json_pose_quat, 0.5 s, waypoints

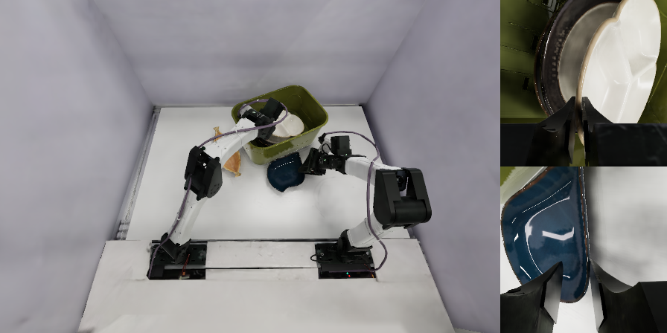R 338 -194 43, 45 53 -72, 4 -81 -58, 30. L 480 -37 128, 64 1 -77, 63 -57 52, 6. Camera -107 43 854, 49 0 -87, -1 -100 0
{"right": {"position": [0.338, -0.194, 0.043], "rotation": [0.299, -0.925, 0.054, -0.228], "gripper": 0.030}, "left": {"position": [0.480, -0.037, 0.128], "rotation": [0.156, 0.833, 0.437, 0.302], "gripper": 0.006}}

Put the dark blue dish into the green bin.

{"right": {"position": [0.332, -0.190, 0.029], "rotation": [0.283, -0.931, 0.058, -0.222], "gripper": 0.029}, "left": {"position": [0.477, -0.030, 0.121], "rotation": [0.146, 0.832, 0.441, 0.302], "gripper": 0.000}}
